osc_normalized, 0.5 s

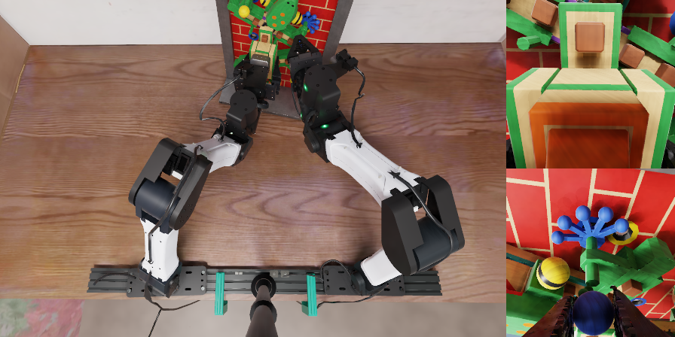R 506 -82 296, 99 10 -5, -3 -17 -98, 23. L 523 0 225, 96 -24 10, -25 -97 0, 63. Camera 0 21 873, 34 1 -94, 0 -100 -1

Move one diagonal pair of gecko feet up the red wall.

[0.038, -0.003, -0.001, 0.005, 0.003, 0.002, 0.74, 0.000, 0.000, 0.000, 0.000, 0.000, 0.000, -0.08]
